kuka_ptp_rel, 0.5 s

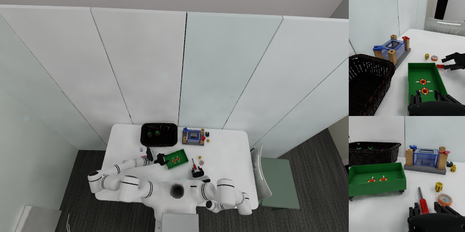R joints -4 99 -6 80 -82 -63 -51, 227 -155 28, 84 23 -50, 27 -96 1, 35. L joints -12 -76 -36 -101 -102 16 246, 273 78 112, 32 -71 -62, -91 -41 -1, 32. Camera -141 22 1462, 50 1 -86, 3 -100 1

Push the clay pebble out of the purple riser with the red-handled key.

R: PTP_REL {A1 1.31, A2 1.86, A3 0.91, A4 -2.82, A5 0.80, A6 1.10, A7 1.09}
R: GRIP(33.8)
L: GRIP(31.1)
